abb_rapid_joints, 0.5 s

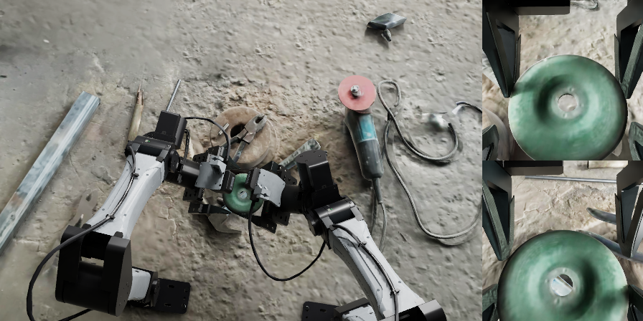R joints 28 80 44 -16 -43 -42, 235 24 119, 7 81 -58, 100 -9 0, 91. L joints -5 88 54 -54 54 87, 243 72 118, -5 -81 -58, -100 6 0, 98. Camera 47 17 1049, 27 4 -96, 15 -99 0
T_ROB_R: MoveAbsJ [27.9,80.2,43.5,-16.3,-42.9,-41.8], vmax, fine, tool0;
T_ROB_R: g_MoveTo 91.3;
T_ROB_L: MoveAbsJ [-5.1,88.4,54.5,-54.1,54.1,87.3], vmax, fine, tool0;
T_ROB_L: g_MoveTo 97.6;

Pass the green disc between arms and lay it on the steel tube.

T_ROB_R: g_MoveTo 85.9;
T_ROB_L: MoveAbsJ [-7.5,90.8,56.2,-54.7,54.8,88.3], vmax, fine, tool0;
T_ROB_L: g_MoveTo 97.9;
